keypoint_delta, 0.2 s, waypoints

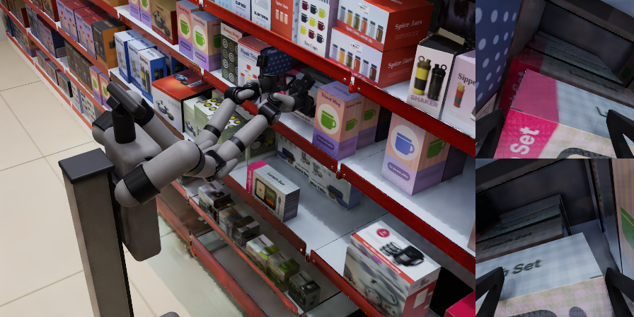R 288 933 1778, 79 2 62, 58 33 -75, 90. L 181 933 1904, 79 1 61, 56 -38 -73, 90. Base. Camera 1072, 0 56 83, 100 0 0

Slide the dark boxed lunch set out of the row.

R469489479501500500500500499 L472494482497501500505498495 B500500500
